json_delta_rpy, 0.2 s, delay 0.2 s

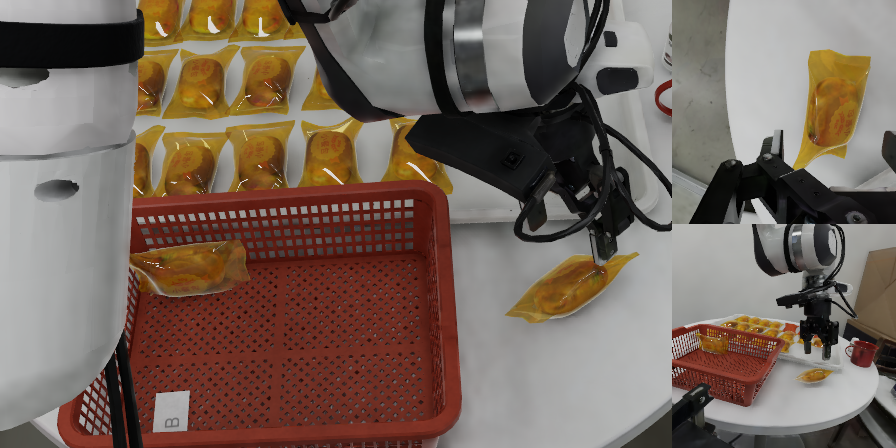R 516 -210 90, -15 -19 -97, 60 76 -24, 77. Camera -97 -209 855, 61 21 -76, 19 -97 -12

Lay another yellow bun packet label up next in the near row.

{"arm": {"position": {"x": -1.5, "y": -2.1, "z": -25.5}, "rotation": {"roll": -0.9, "pitch": 0.6, "yaw": -1.1}, "grip": 0.86}}
